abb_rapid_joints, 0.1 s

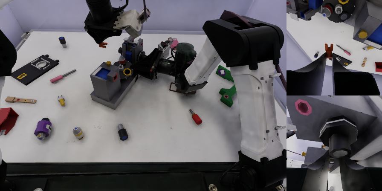R joints 17 134 58 72 -50 72, 413 -19 61, 39 92 -4, 23 -14 -96, 21. L joints -34 123 130 -81 -3 71, 404 88 188, 26 -11 -96, -93 22 -28, 13. Camera -85 -25 483, 64 -4 -76, -3 -100 3
T_ROB_R: MoveAbsJ [17.4,133.6,58.2,71.5,-49.8,71.6], vmax, fine, tool0;
T_ROB_R: g_MoveTo 20.9;
T_ROB_L: MoveAbsJ [-33.7,123.1,130.0,-80.6,-2.6,70.9], vmax, fine, tool0;
T_ROB_L: g_MoveTo 12.9;

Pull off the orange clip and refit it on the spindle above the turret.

T_ROB_R: MoveAbsJ [16.4,131.7,56.0,74.1,-51.4,72.5], vmax, fine, tool0;
T_ROB_R: g_MoveTo 20.2;
T_ROB_L: MoveAbsJ [-35.5,126.9,131.1,-80.4,-4.4,64.0], vmax, fine, tool0;
T_ROB_L: g_MoveTo 0.0;
